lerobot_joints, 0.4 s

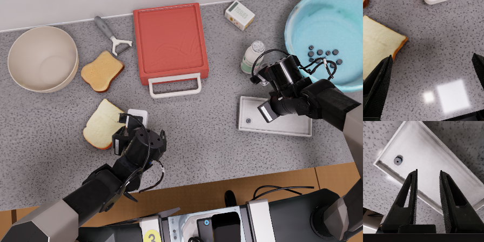R joints 21 103 -66 32 0 -6, 314 -209 106, 22 11 -97, 46 -89 0, 23. L joints -48 92 -47 5 24 -23, 280 126 144, 62 -16 -77, -25 -97 0, 94. Camera 109 54 987, 22 -3 -98, -15 -99 0
{"right_j1.pos": 20.5, "right_j2.pos": 103.1, "right_j3.pos": -66.1, "right_j4.pos": 32.4, "right_j5.pos": 0.5, "right_j6.pos": -6.2, "right_grip.pos": 25, "left_j1.pos": -47.9, "left_j2.pos": 92.2, "left_j3.pos": -47.1, "left_j4.pos": 4.7, "left_j5.pos": 23.5, "left_j6.pos": -23.3, "left_grip.pos": 99}

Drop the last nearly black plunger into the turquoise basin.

{"right_j1.pos": 28.8, "right_j2.pos": 103.7, "right_j3.pos": -61.2, "right_j4.pos": 26.8, "right_j5.pos": -1.6, "right_j6.pos": 0.6, "right_grip.pos": 24, "left_j1.pos": -47.9, "left_j2.pos": 92.2, "left_j3.pos": -47.1, "left_j4.pos": 4.7, "left_j5.pos": 23.5, "left_j6.pos": -23.3, "left_grip.pos": 100}
